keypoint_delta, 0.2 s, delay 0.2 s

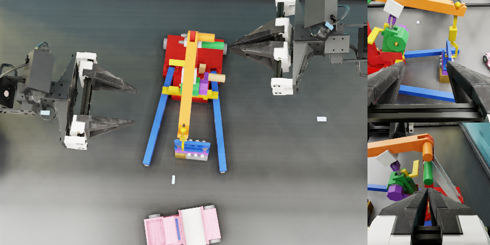R 79 626 305, -96 26 10, 11 0 99, 0. L -98 652 214, 99 16 -6, -6 -2 -100, 50. Camera 780, -1 96 27, 100 1 0

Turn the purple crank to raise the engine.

R495500501499500501499499501 L500500500500500495501500504
